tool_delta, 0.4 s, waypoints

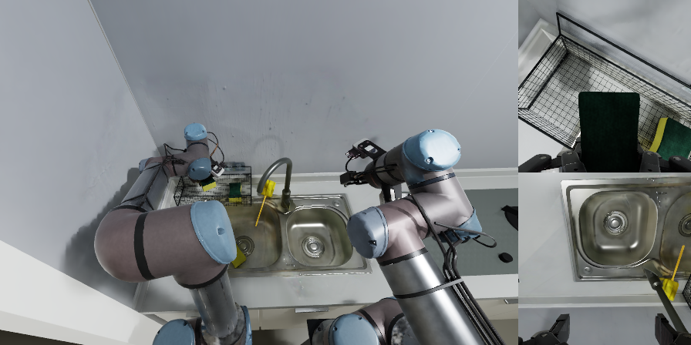R 303 540 437, 0 88 48, -100 0 0, 88. L -249 792 658, -8 99 10, 86 2 52, 51. Camera 957, -1 75 67, 100 1 0

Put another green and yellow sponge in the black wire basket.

L513518528492498550460
